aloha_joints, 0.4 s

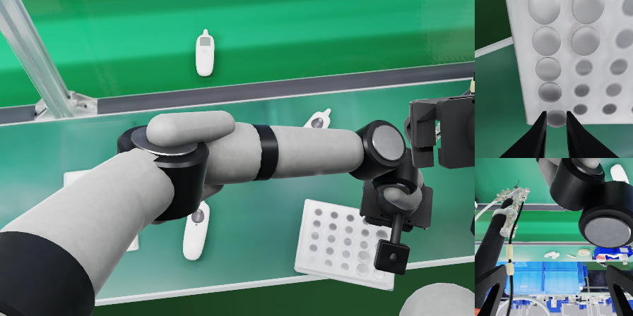R joints 47 76 108 -142 21 -68 -91, 278 -245 362, 56 2 -83, -2 100 0, 89. L joints -50 -23 -92 -61 -44 -22 -67, 279 -247 51, 4 -1 -100, 32 95 0, 18. Camera 11 20 860, 45 -4 -89, -10 -100 0
[-0.880, -0.396, -1.608, -1.060, -0.772, -0.390, -1.166, 0.19, 0.817, 1.335, 1.892, -2.475, 0.367, -1.192, -1.583, 0.99]

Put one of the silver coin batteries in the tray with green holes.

[-1.021, -0.134, -1.609, -1.372, -0.692, -0.293, -1.169, 0.15, 0.817, 1.335, 1.892, -2.475, 0.367, -1.192, -1.583, 0.99]
